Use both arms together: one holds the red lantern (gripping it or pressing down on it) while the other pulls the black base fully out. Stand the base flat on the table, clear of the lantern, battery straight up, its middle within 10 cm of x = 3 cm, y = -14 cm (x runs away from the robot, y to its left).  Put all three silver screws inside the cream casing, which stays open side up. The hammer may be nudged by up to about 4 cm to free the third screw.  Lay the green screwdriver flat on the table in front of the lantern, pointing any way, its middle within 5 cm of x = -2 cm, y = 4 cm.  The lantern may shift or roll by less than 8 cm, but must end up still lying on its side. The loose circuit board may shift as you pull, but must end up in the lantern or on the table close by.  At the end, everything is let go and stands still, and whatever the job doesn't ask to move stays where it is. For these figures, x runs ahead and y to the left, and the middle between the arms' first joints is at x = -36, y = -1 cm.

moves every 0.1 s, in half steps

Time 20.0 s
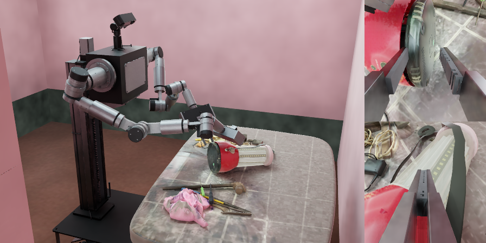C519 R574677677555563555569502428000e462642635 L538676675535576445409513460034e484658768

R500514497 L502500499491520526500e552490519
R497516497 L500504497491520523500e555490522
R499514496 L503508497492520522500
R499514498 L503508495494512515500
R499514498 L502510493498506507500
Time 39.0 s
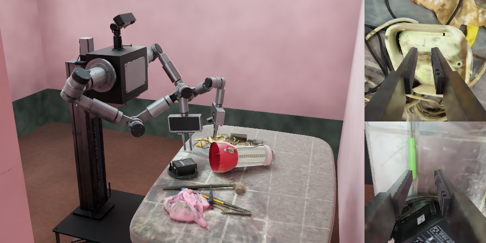C519 R514693696511599501597490476025e452649668 L551698750490599499491500600016e520649801

R524458407510504499500 L502444509497492505505
R524464401510504499500 L509458526492478512509
R524468401512504498500 L515474542487464522507
R523476400512504498500 L517480551485458526509
R522484398510504499500 L518484553483458527507
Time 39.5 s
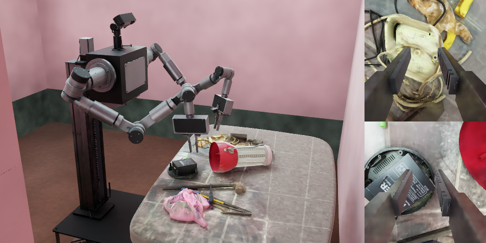C519 R520684670512599511596491472025e457648651 L554689759475596484463507593031e523647805

R522490395510504499500 L518486553482458525509
R522492395512504498500 L518484553482458525507
R528498400510504499500 L519484554483456527510
R536502409510504499500 L518484553483456527507
R557514431509504498500 L518484553483458527509
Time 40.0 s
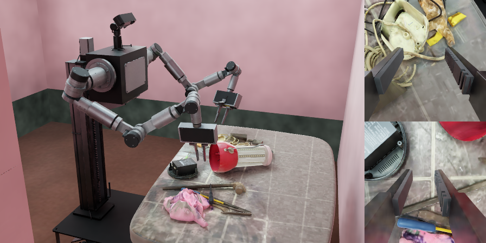C519 R529683644513597520595493468025e460644634 L559685773465583456428506569047e523646816

R574522448509504498500 L519484554483458527507
R576528470509502498500 L514488541488468520506
R575534481507502499500 L510490528490478513500
R550542494 L504496515495488507500
R527548504 L501500504
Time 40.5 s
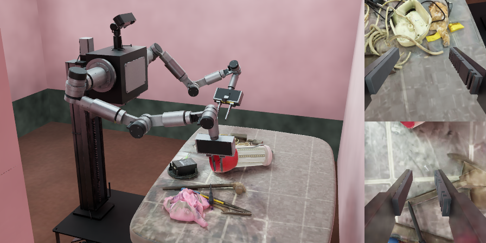C519 R546693638515596525594494466025e466632628 L562682781466574441414500550054e524646823

R511544507
R504536507
R502520506
R501506502
hold
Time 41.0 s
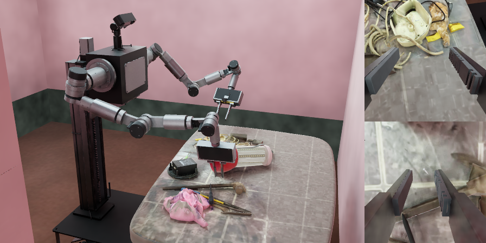C519 R547699639515596525594495466025e467632629 L562682781466574441414500550054e523646823

hold
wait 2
R504514505504500499500
R508526506
R508528506
R506528508502500499500
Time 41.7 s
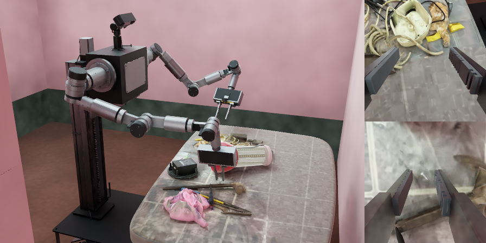C519 R548705640515595527594495466025e467631629 L562682781466573441414500550054e523646823

R504522505
R500518503
R501514502
R501512502
R500506500
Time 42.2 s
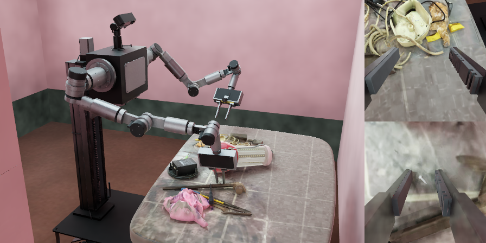C519 R549708641516595528594494466025e467630628 L562682781466573441414500550054e523646823

hold
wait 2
R500488500
R499474498
R498488501
R501508504
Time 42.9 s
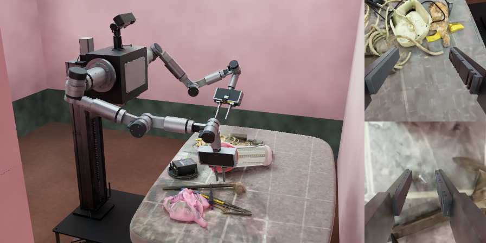C519 R549706641516595528594494467025e467631628 L562682781466573441414500550054e523646823

R503512503
R501510502
R500508500
R500508500
R500506500
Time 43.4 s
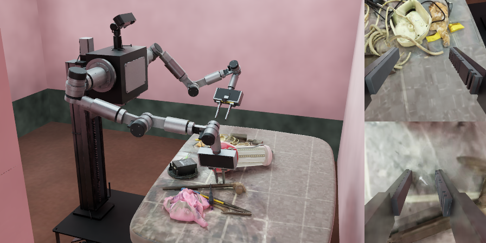C519 R549708641516595528594495466026e467630628 L562682781466573441414500550054e523646823

hold
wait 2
R502500499500500500495
R503500500500500500495
R501502502500500500495
R500502500500500500495
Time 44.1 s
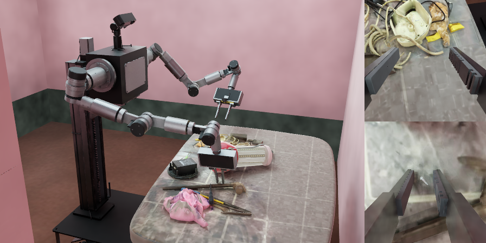C519 R549708641515595528594495466020e467630628 L562682781466573441414500550054e523646823

R502498499499500498495
R502502499499500498495
R500502500500500500495
R500500500500500500495
R502500499500500500495
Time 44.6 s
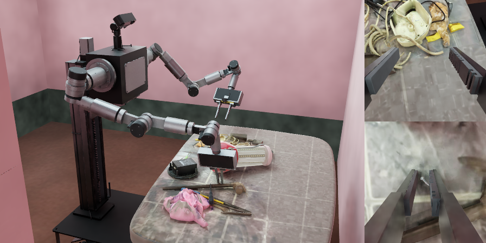C519 R548708641515595528594495466012e467631629 L562682781466573441414500550054e523646823

R502500499500500500495
R503500500499500498495
R500502500499500498495
hold
hold
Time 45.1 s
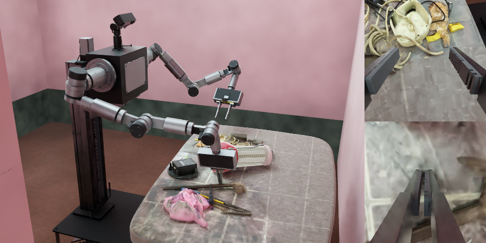C519 R549708641516595528594494466004e467631629 L562682781466573441414500550054e523646823

hold
R500490500500500500509
R500480500
R496466493
R493456488
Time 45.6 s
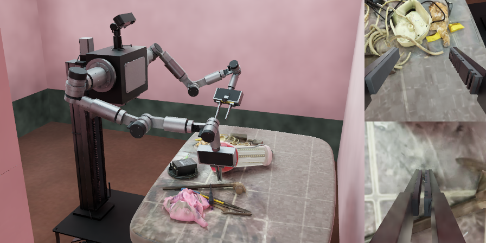C519 R548703641515595528594494467004e467632629 L562682781466573441414500550054e523646823

R493460488
R494466487
R496482493
R499496498
hold
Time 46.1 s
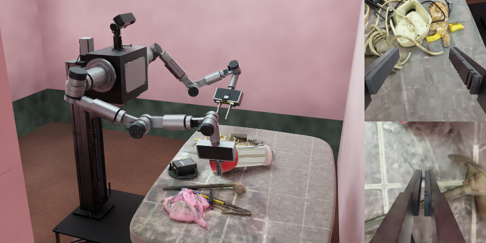C519 R547697639516595527594494467004e466633628 L562682781466573441414500550054e523646823

hold
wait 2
R487486503
R475474505
R459462511
R448452515
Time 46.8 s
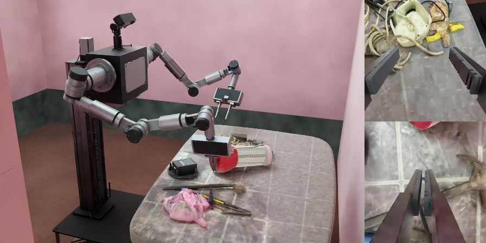C519 R540691640516595527594494466004e463638630 L562682781466573441414500550054e523646823

R449458527
R457464536502500499500
R464480554503502500500
R473492567
R477496575502502499500
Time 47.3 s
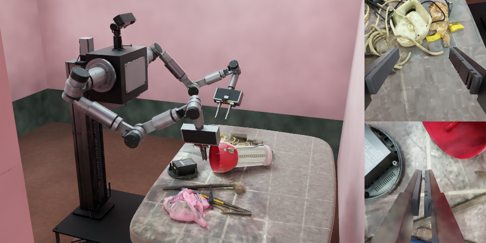C519 R530684653517594528593494464004e459646637 L562682781466573441414500550054e523646823

R479500578503504497500
R480502579504502499500
R482502581504502499500
R487502581504504499500
R492502580506506498500
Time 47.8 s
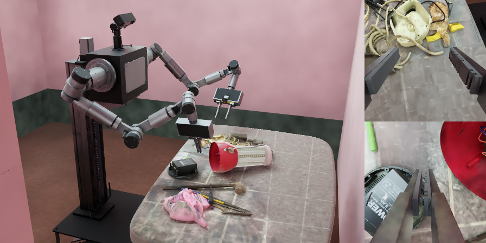C519 R526684674519593531592495460004e454651650 L562682781466573441414500550054e523646823

R499502579507508496500
R503502581507508496500
R507502580509510495500
R513504581510512494500
R514504582510510494500
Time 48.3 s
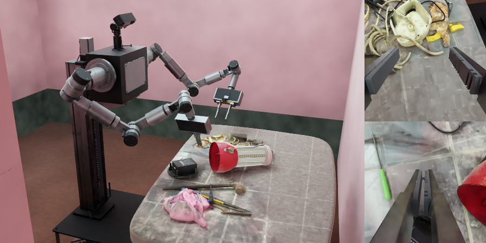C519 R528685696527589536587494451004e449653664 L562682781466573441414500550054e523646823

R516504581509512495500
R516504581510512497500
R516502581512512495500
R516502581510512494500
R514504582510510494500
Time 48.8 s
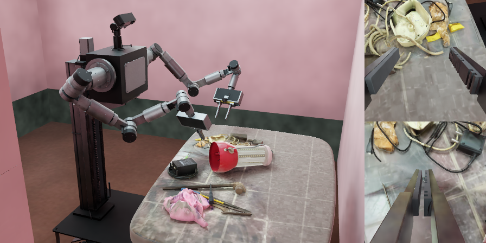C519 R533686718536584541580495440004e444652675 L562682781466573441414500550054e523646823

R517506580510512494500e488500520
R522508576509512495500e496498511
R528510565509510495500
R531512558509508495500
R533514551507508496500
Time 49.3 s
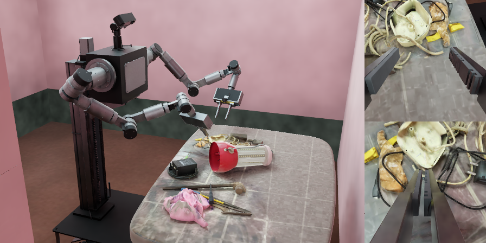C519 R540689736544578544573497432004e443650680 L562682781466573441414500550054e523646823

R536516548507508496500
R538516549507508496500e526482494
R540520547507508496500e531478490
R535514538505506496500
R527510529503506497500
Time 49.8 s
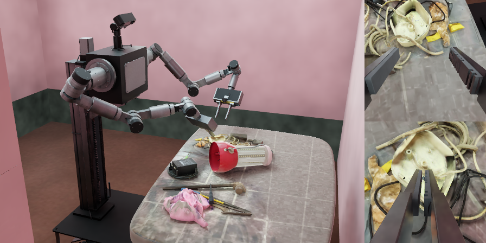C519 R550694748549574545568499427004e448645680 L562682781466573441414500550054e523646823

R514504517
R504500505
hold
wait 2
R500514500
R497530500
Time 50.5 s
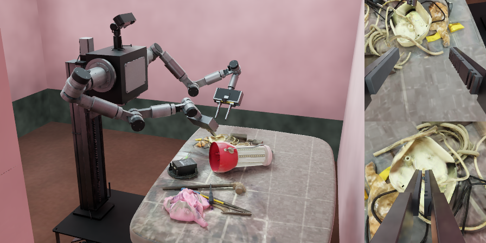C519 R551696749551574545567499426004e449643681 L562682781466573441414500550054e523646823

R497536500
R499536498
R500518500500500500514
R500504500500500500511
hold
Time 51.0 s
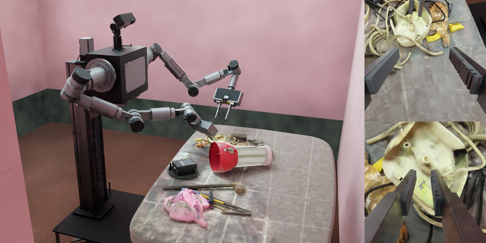C519 R550702749550574545567500426016e449644681 L562682781466573441414500550054e523646823

hold
hold
hold
R498482501
R500464500
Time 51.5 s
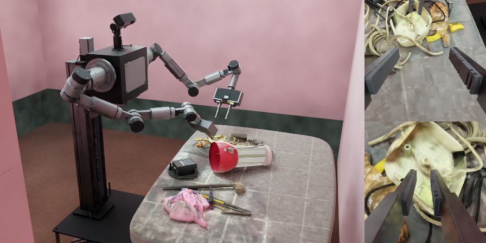C519 R550700749550574545568499426016e449645680 L562682781466573441414500550054e523646823

R495450491500502503500e507500489
R490440485498504504500e508502488
R472450451491514511500
R455462418484524519500
R454470405486524520500
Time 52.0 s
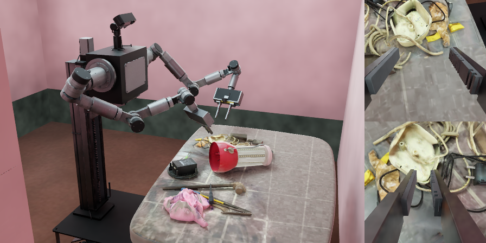C519 R543686737547582533558500418016e449646678 L562682781466573441414500550054e523646823

R452480399486522520500
R457488393489518517500e511518457
R464496395492514515500e512520446
R465498391493514514500
R466500388493514514500
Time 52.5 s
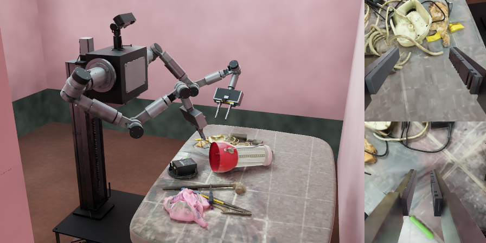C519 R532684708537591518544500410016e450650668 L562682781466573441414500550054e523646823

R467502389492512515500
R467500389493512516500
R471500388495512512500
R477500389495510510500
R490500388496510508500
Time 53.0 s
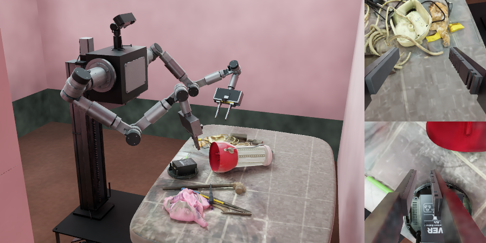C519 R525684678527596510534500406016e452653655 L562682781466573441414500550054e523646823

R501498387497510505500
R510496384498508501500
R517496386500508500500
R520498387500508500500
R521496385500506500500
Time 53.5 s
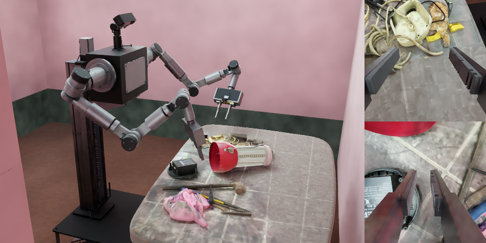C519 R528683647527596507527500404016e454652638 L562682781466573441414500550054e523646823

R520496387500506500505
R520496387500508497505
R529502395500508497500
R538506405500508500500
R562520434500506500500
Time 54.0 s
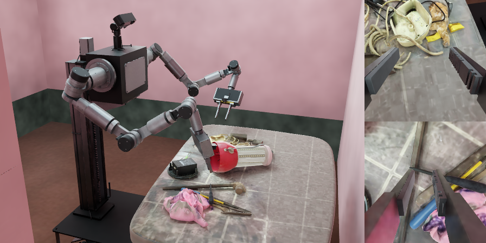C519 R537684620528596506521500402020e456646625 L562682781466573441414500550054e523646823

R586532462500504500500
R573540481500504500500
R553544492
R530544498
R513540500
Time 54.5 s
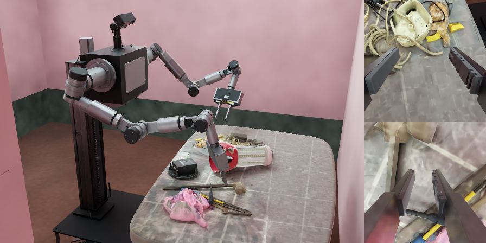C519 R551696616528596505519500402020e462637623 L562682781466573441414500550054e523646823

R506522500
R501504502
hold
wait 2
R501512502
R505526503
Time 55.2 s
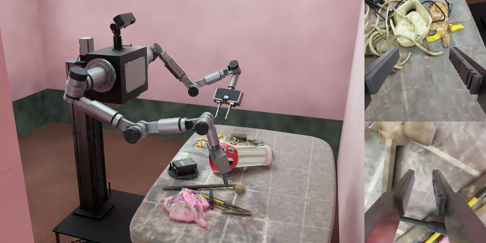C519 R552698616529596505519500402020e462637624 L562682781466573441414500550054e523646823

R507534505
R508536504
R508532504
R508526504
R506518500
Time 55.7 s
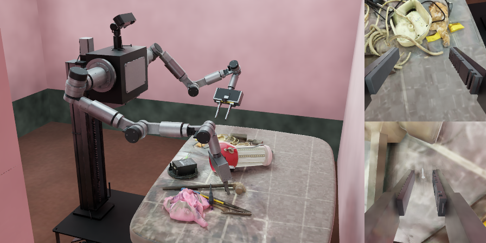C519 R554707617528596505519500402020e463637625 L562682781466573441414500550054e523646823

R503512500
R500510500
R500510500
R500506500
hold
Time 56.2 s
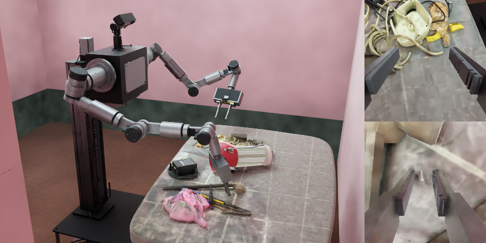C519 R555708617529596505520499402020e463636625 L562682781466573441414500550054e523646823

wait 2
R500502500500502500495
R500502500500502500495
R497504500500502500495
R499498498500500500495
R499502498500500500495
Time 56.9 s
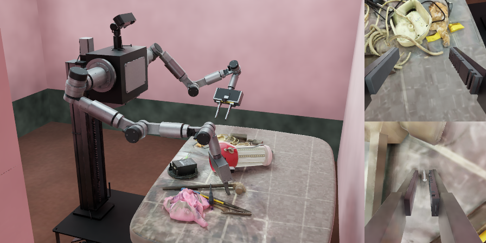C519 R554708618529596506519500402012e463637625 L562682781466573441414500550054e523646823

R500502500500500500495
R500502500500500500495
R499500498499500498495
R498502491
hold
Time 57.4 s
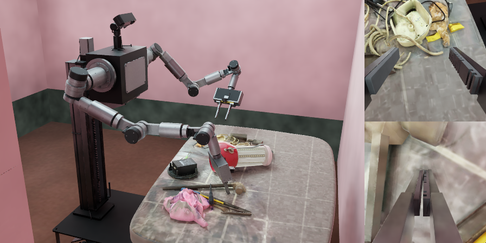C519 R555708618530595505519499402003e462638625 L562682781466573441414500550054e523646823

hold
R499490498500500500509
R497480500
R494466500
R487456498
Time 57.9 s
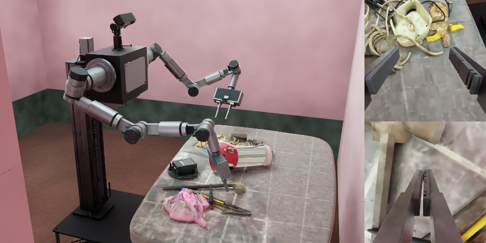C519 R553703618529596505520499402003e462638625 L562682781466573441414500550054e523646823

R485458497
R487466498
R494482500
R499496498
hold
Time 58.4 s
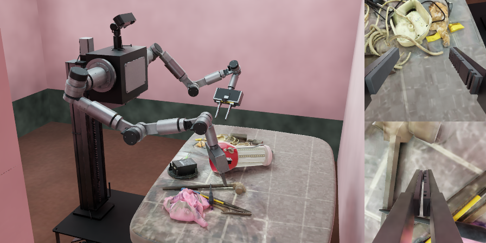C519 R551698617529596505520499402003e461640624 L562682781466573441414500550054e523646823

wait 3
R488486505
R477474507
R461462509
R449452514
R452458524
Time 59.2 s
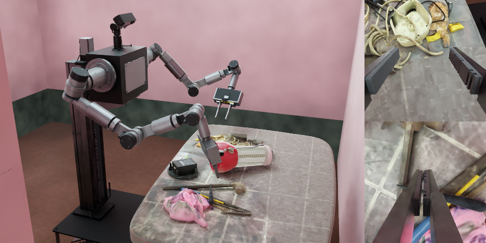C519 R542688620529596505519499402003e458645625 L562682781466573441414500550054e523646823

R459464532
R466478550502496499500
R473488562503494497500
R477496572503496497500
R481500576502496496500e487524553
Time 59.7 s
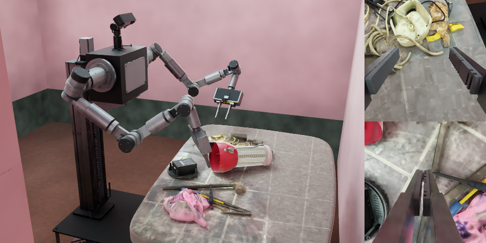C519 R534684634531595507522500402003e454651632 L562682781466573441414500550054e523646823

R482502578500494497500e487522556
R482502578502494496500
R483502579502494496500
R482502578503496497500
R482500578503496497500
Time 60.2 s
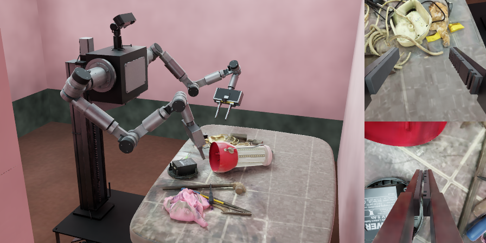C519 R529684655534594511527501404003e450656645 L562682781466573441414500550054e523646823

R481500576502494496500
R483502579502494496500
R488502578502494496500
R492500577503492495500
R495502578503492495500
